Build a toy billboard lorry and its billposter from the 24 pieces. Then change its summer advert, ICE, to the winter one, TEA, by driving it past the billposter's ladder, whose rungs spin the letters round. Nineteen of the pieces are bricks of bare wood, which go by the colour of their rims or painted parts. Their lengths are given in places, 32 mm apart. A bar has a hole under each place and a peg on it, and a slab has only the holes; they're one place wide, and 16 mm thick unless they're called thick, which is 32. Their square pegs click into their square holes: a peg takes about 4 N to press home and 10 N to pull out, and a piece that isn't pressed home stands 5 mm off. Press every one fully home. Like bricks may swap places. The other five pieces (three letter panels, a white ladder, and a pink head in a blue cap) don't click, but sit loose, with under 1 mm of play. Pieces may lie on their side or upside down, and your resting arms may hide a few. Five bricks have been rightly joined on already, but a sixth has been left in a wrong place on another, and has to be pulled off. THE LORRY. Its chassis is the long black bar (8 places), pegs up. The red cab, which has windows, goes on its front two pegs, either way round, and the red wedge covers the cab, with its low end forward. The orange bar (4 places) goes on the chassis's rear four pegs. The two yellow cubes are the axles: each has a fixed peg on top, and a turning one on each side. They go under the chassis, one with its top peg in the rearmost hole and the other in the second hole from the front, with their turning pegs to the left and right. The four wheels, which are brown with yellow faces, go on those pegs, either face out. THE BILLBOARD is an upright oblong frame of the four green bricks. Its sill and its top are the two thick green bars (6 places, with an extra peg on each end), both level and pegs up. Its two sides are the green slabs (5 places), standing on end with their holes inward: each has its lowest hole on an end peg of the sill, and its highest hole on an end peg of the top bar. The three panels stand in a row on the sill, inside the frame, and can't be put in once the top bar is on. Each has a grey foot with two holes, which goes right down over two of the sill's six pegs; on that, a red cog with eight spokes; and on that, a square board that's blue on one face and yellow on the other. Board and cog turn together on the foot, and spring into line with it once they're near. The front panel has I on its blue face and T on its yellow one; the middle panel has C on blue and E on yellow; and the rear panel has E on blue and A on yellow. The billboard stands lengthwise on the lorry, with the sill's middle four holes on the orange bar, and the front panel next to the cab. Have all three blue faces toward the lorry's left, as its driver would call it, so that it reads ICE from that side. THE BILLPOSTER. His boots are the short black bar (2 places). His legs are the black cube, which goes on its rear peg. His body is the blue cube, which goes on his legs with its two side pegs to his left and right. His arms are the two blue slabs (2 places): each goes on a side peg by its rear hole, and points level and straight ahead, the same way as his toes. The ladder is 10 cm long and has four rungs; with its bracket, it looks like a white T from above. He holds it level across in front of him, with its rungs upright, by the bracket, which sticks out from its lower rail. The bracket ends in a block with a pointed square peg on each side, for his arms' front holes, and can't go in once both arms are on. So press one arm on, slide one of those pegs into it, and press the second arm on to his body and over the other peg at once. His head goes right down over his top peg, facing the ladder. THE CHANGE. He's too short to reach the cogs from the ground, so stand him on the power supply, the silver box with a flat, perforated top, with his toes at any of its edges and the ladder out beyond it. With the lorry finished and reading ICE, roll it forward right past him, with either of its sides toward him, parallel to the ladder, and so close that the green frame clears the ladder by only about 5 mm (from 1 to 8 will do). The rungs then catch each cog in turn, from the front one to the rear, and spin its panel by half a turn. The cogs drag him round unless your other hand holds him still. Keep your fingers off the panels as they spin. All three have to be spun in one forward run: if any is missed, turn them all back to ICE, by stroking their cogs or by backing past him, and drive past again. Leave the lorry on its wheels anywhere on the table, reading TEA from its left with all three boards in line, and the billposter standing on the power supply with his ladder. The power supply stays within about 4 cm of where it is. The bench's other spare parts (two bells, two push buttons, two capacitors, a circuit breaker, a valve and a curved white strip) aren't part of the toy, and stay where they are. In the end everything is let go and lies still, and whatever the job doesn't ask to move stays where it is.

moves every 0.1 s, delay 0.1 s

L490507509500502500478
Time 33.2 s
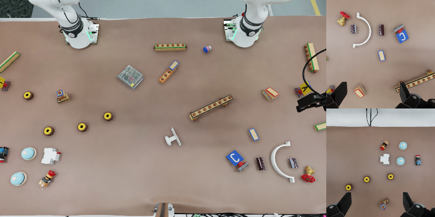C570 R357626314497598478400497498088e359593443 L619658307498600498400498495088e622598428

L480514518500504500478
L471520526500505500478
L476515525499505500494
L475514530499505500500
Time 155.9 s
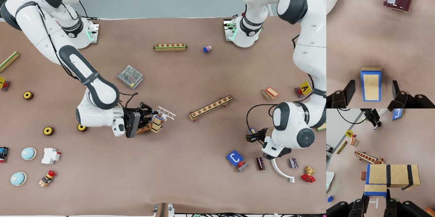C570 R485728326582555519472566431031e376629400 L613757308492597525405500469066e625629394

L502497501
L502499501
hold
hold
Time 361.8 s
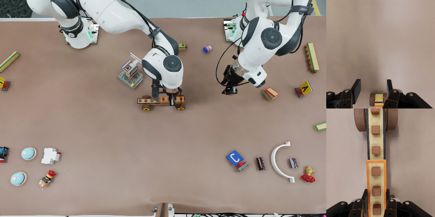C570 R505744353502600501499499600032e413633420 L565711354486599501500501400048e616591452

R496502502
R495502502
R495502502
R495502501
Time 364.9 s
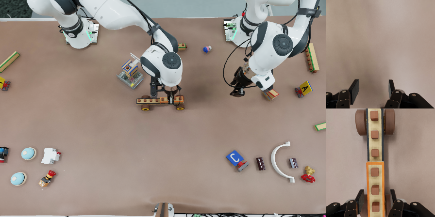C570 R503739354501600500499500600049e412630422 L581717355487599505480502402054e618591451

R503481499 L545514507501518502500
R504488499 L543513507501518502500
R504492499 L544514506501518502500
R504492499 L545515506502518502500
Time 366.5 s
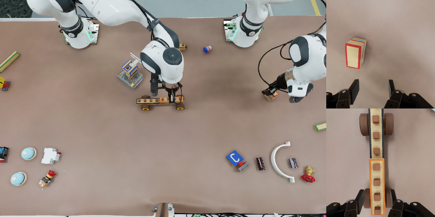C570 R504733354501600501499499600049e412629422 L632735363487598518423501436054e626593443

L527513495502511501500
L526512495502510501500
L524511496502509501500
L522510496502508501500
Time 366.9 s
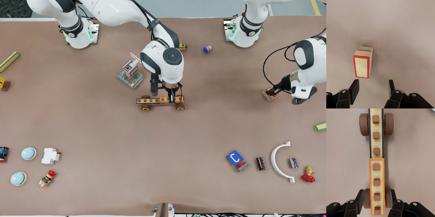C570 R504734354501600501499499600049e412629422 L638737364487597519418500443054e627593440

L520510496502507501500
L518509496502506501500
L518509496502506501500
L518509496502506501500
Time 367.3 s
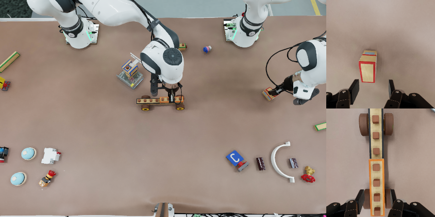C570 R504734354501600501499499600049e412629422 L641738364487597520415500447054e627594438

L517509496502505501500
L514508496502504501500
L511507496502503500500
L509506495502503500500
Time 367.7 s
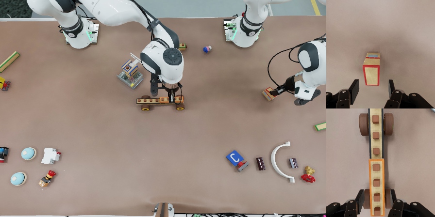C570 R504734354501600501499499600049e412629422 L643739364487597520414499449054e628594437

L508505495502503500500
L508505495502502500500
L508505496
L506504497
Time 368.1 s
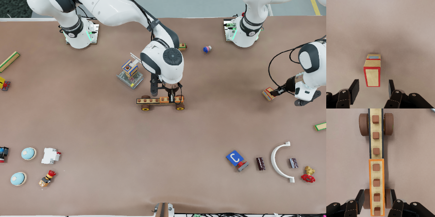C570 R504734354501600501499499600048e412629422 L644740363487597522413500450054e628595435

L504503499
hold
hold
L499498501
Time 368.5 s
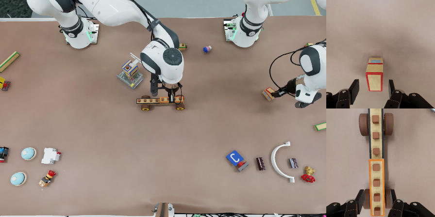C570 R504734354501600501499499600048e412629422 L646741363488597523413500451054e628596433

L498497501
L498497501
L498497501
L499497501
L498497501
L499497501
L499497501
L499498501
L499499501
L499500502
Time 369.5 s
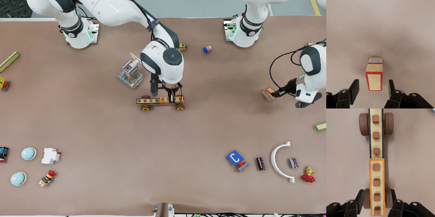C570 R504734354501600501499499600048e412629422 L645740362488597523413500451054e628596433

L499500502
L499501502
L499501502
L499501502
hold
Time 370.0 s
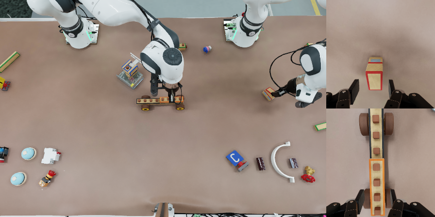C570 R504734354501600501499499600048e412629422 L645740363487597523413500451054e628596434

hold
hold
L499509501
L498518503
L498518502
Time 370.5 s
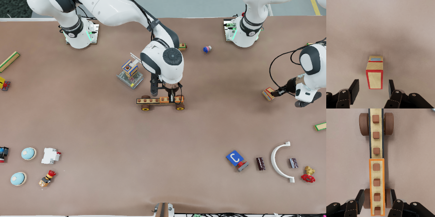C570 R504734354501600501499499600048e412629422 L645741364487596523413500451054e628596434

L497522501
L497524499
L497526498
L497523497
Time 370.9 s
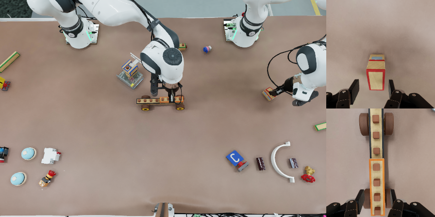C570 R504734354501600501499499600048e412629422 L645744366488597523413501451054e628596433

L497522496
L497521495
L497520495
L497520495
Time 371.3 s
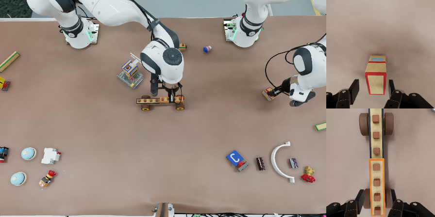C570 R504734354501600501499499600048e412629422 L644747367489597523413502451054e628597431

L496521495
L496520495
L496518495
L497515494
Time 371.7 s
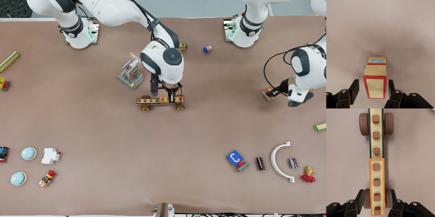C570 R504734354501600501499499600048e412629422 L644750367489597523413502451054e628598430

L497513494
L498511494
L498511493
L498511493
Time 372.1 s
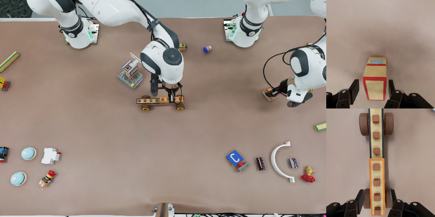C570 R504734354501600501499499600048e412629422 L644751367489597523413502451054e628598429

L498510495
L499507496
L500504496
L501500495
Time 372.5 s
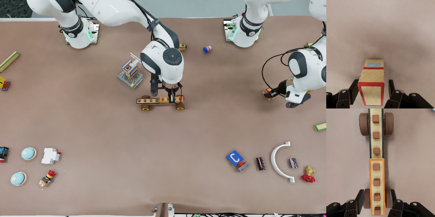C570 R504734354501600501499499600048e412629422 L643754367488597523413500451054e628599427

L501498496
L501498498
L500498501
L500498502
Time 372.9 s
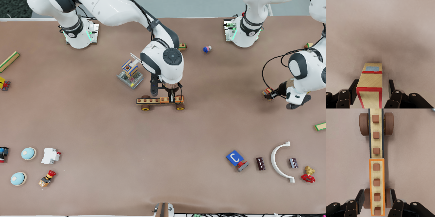C570 R504734354501600501499499600048e412629422 L643754365488597522413500451054e628600426

L500499503
L500499503
L500499503
L500499503
L499499502
L499499502
L499499501
hold
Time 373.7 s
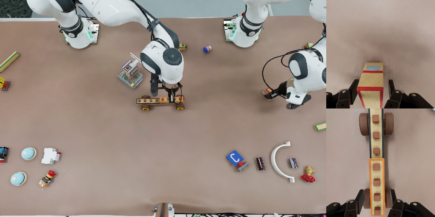C570 R504734354501600501499499600048e412629422 L644754366488597523413500451054e628600426

L499498500500500500460
L499498500500500500460
L500498500500500500460
L500499500500500500463
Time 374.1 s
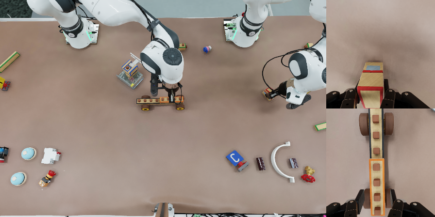C570 R504734354501600501499499600048e412629422 L643754366487597523413500451032e628600426

L500499500500500500469
L500499500500500500469
L500499500500500500469
hold
R485497499 L500490500
R471493499 L500482500
R457489500 L500474499
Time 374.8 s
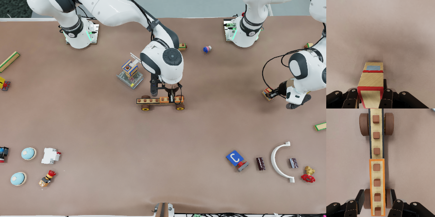C570 R503734353501600501500499600048e410627422 L643753366487596523413500451032e628599427

R461488502 L501477499
R456484505 L499470500
R454483508 L497465501500498498490
R450484508 L495458502500497497490
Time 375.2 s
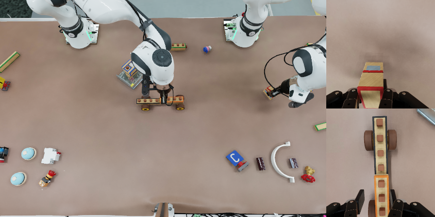C570 R492731352501600500500500600048e405621423 L641745365485596523413498451032e628596432

R460487508 L496467502500497497490
R458487507 L492464501500496496490
R457486507 L489463501500496496490
R452486506 L485459502500495496490
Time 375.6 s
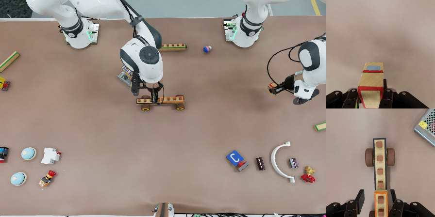C570 R481729352500600501500499600048e399614426 L639735365484596522414497448032e627593441

R459487505 L488466501500496496490
R457486505 L482468500500495496490
R456485505 L476471500500493495490
R452484505 L469472499500492495490
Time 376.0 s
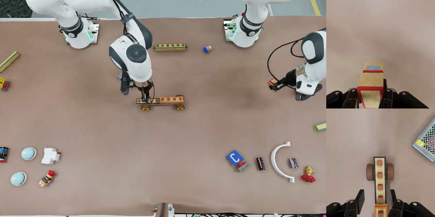C570 R470726352500600501500499600048e393608429 L633724365483596521417497445032e626591448

R460487505 L475479499500494496490
R459486505 L471485499500493496490
R458485505 L466492499500492497490
R454484505 L458495498500490497490
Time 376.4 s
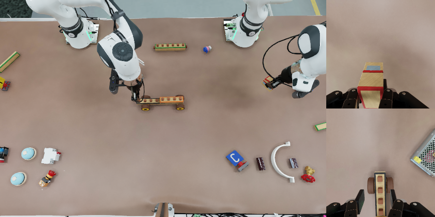C570 R459723352500600501500499600048e387603433 L624718364484597520419499441032e625590453

R462486504 L464498499500492498490
R460485504 L461499499499491498490
R459485505 L460500498499490499490
R455485504 L455501496498489499490
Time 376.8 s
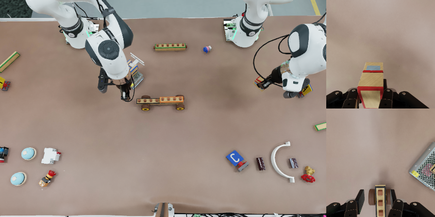C570 R449721352500600501500499600048e382600436 L614718364484597520423501437032e623590453

R462486504 L463501496498491498490
R461485504 L462502496498491498490
R460485505 L460502495498490498490
R456484505 L455503494497489499490
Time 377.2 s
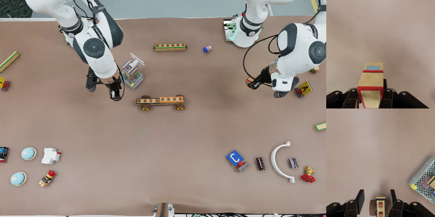C570 R438718352499600501500499600048e377597440 L602717364484597519427501432032e622590453

R463486504 L463503494497491499490
R462485505 L461504494498491499490
R461484505 L460505493498490499490
R456484505 L454505492498489499490
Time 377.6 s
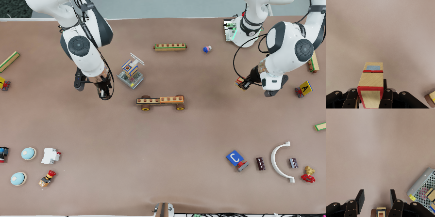C570 R425715352499600501500499600048e372594444 L589717363483597517432501426032e620590454

R464486505 L462506492499491499490
R475488506 L459507491499491499490
R488491507 L457507488499490499490
R495493507 L451507486499489500490
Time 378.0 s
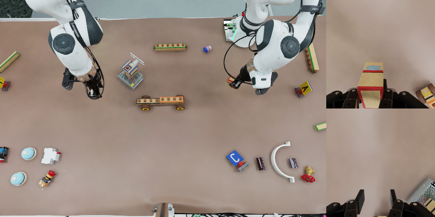C570 R417713352500600500500500600048e369593448 L579716364482597515437500423032e618590454

R497495506 L458507486500491500490
R498495505 L456508487500491500490
R498495504 L455508486500490500490
R498495503 L449508486500489500490
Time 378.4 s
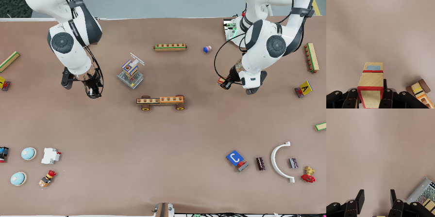C570 R417712353500600500499500600048e368592449 L567716363482597513442500419032e616591451

R498496503 L457507487500491500490
R500498502 L455507487500490501490
L453508486499490501490
R502501501 L448508486499489501490
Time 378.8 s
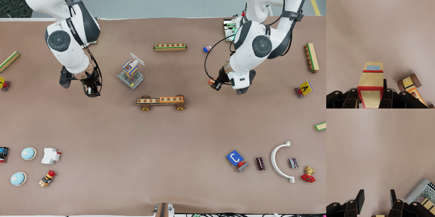C570 R416711353501600501499499600048e367592450 L554716362481597512448500414032e613592447

R501502500 L456508488500491500490
L454508488500490500490
L453508487500490500490
L449508486499489500490
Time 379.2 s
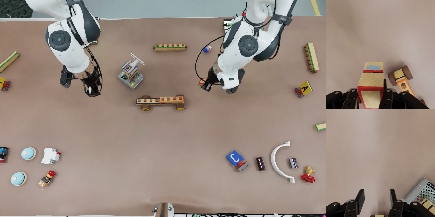C570 R416711354501600501499499600048e367592450 L543716361479597511454500411032e611593444

L458509487499491500490
L456509487499491499490
L455510486499491499490
L450509485499490499490
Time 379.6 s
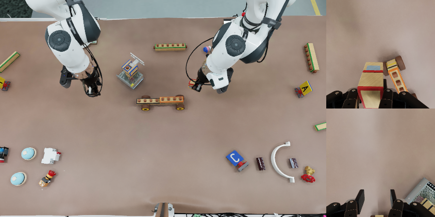C570 R416711354501600501499499600048e367592450 L531716361477597509461500408032e608595440

L457510486499492499490
L456510486499492499490
L454511485499491499490
L449510485499490499490
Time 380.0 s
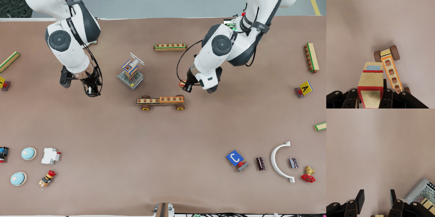C570 R416711354501600501499499600048e367592450 L518716359477597508468500405032e604597435

L456510487499491499490
L454511487499491499490
L452511486499491500490
L447511485499490500490
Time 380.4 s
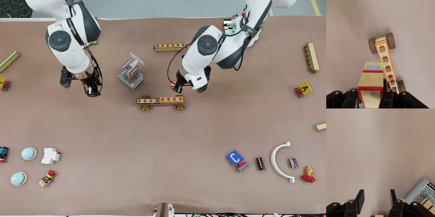C570 R416711354501600501499499600048e367592450 L508715359476597507474501403032e600600431

R501500498 L456511486498491500490
R501499498 L454513486498491499490
R501499498 L453513486499490499490
R501499498 L448513485499490500490
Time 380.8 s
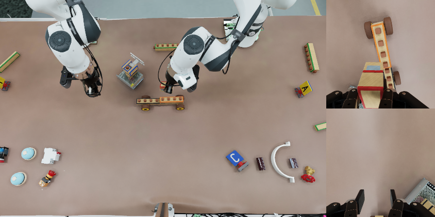C570 R416711354501600501499499600048e367592450 L496715358475597505481501402032e595604427

R501499498 L456513486499491499490
R501499498 L456519486499492499490
R501499498 L456523486499491499490
L452527487499490499490
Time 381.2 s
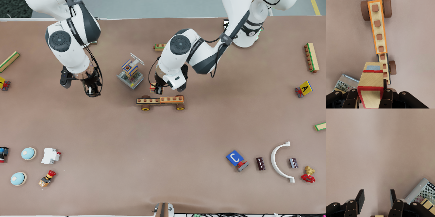C570 R416711354501600501499499600048e367592450 L483716356473596504489501401032e588610423

L459525488499492498490
L460530488499492498490
L464533488498493498490
L468534488498493498490
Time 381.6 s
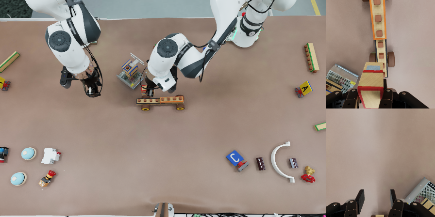C570 R416711353501600501499499600048e367592450 L473720356473596503494501400032e582615421

L471533489498494499490
L474529490498494499490
L481527490498495499490
L486525491497496499490
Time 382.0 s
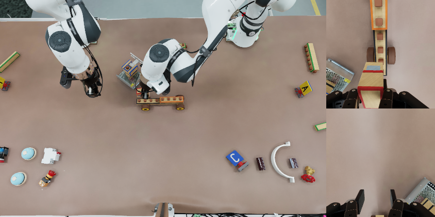C570 R416711353501600501499499600048e367592449 L467726355473596503498502400032e577621418

L490524491497497499490
L491524492497497499490
L492523493497497499490
L492523493497497499490
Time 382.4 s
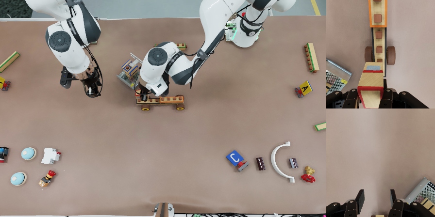C570 R416711353501600501499499600048e367592449 L466729354473596503499503400032e575624417

L492524494497497499490
L492521494497497499490
L492518494496498499490
L492515494496498499490
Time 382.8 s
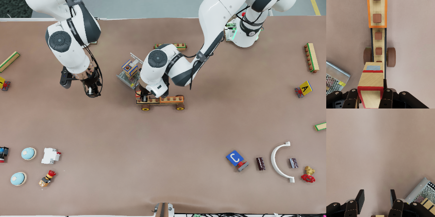C570 R416711353501600501499499600048e367592449 L465732354473596503499503400032e574625417

L492514494496498499490
L493513494497498498490
L494514494497498498490
L493513495498498499490
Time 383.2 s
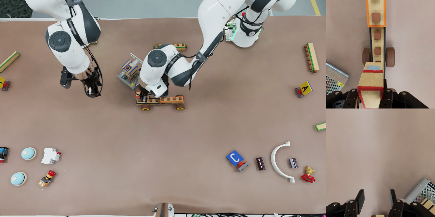C570 R416711353501600501499499600048e367592449 L465733354474596501500501400032e574626417

L494510497
L497505498
hold
L502497499
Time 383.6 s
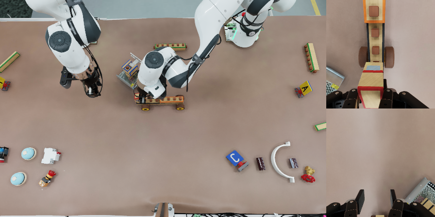C570 R416711353501600501499499600048e367592449 L463736353474596500501500400032e572628416

L502496500
L502497501
L503498502
L503499503
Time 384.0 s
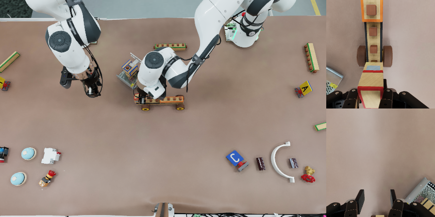C570 R416711353501600501499499600048e367592449 L463736352473596499501500400032e572628416

L503499503
L503499503
L503499503
L503499503
L504500503
L505501503
L505501503
L504501502
L503500501
L502500501
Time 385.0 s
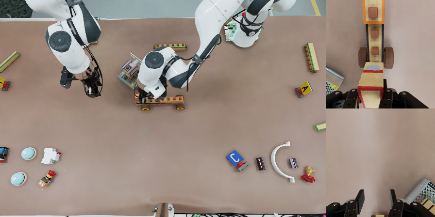C570 R416711353501600501499499600048e367592449 L463736353474597500501500400032e572628416

hold
hold
L501501500
L501502499
hold
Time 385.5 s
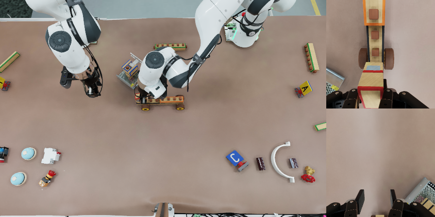C570 R416711353501600501499499600048e367592449 L464736353474597500501500400032e572628416

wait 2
L498500500
L498500500
L498500500
L498500500
L498500500
hold
